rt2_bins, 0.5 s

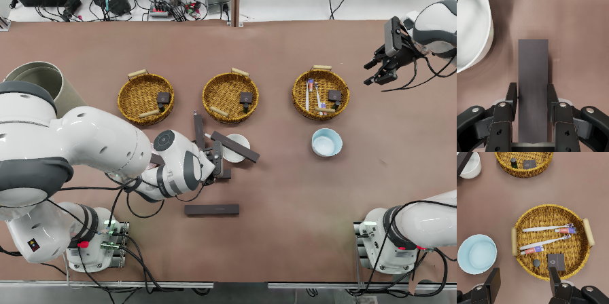R 484 -439 272, 6 41 -91, 99 -16 0, 60. L 201 90 38, 0 -35 -94, -100 -2 1, 34. Camera -93 26 1054, 35 1 -94, 0 -100 -1

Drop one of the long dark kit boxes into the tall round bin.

0 128 128 128 127 128 128 79 135 142 193 136 127 142 254
